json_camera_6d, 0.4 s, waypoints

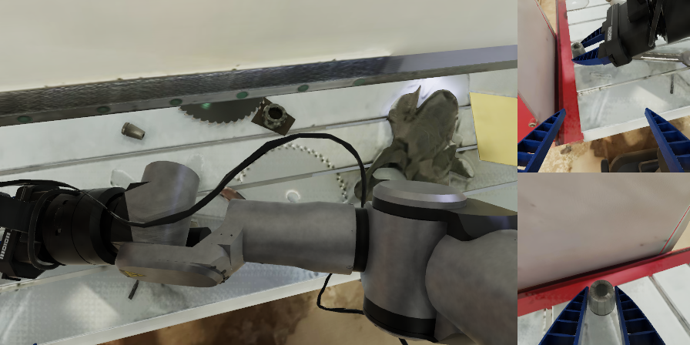R -375 79 514, -95 7 32, 6 -92 39, 32. L -309 208 424, -11 -51 85, 98 6 16, 102. Camera 603, 17 -38 -91
{"right": {"position": [-0.375, 0.079, 0.514], "rotation": [-0.317, -0.388, -0.865, 0.063, -0.919, 0.389], "gripper": 0.032}, "left": {"position": [-0.309, 0.208, 0.424], "rotation": [0.135, -0.856, -0.499, 0.985, 0.061, 0.162], "gripper": 0.102}}

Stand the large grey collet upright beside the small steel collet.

{"right": {"position": [-0.262, -0.003, 0.557], "rotation": [-0.284, -0.504, -0.816, 0.330, -0.850, 0.410], "gripper": 0.000}, "left": {"position": [-0.309, 0.207, 0.424], "rotation": [0.135, -0.856, -0.499, 0.985, 0.061, 0.162], "gripper": 0.102}}
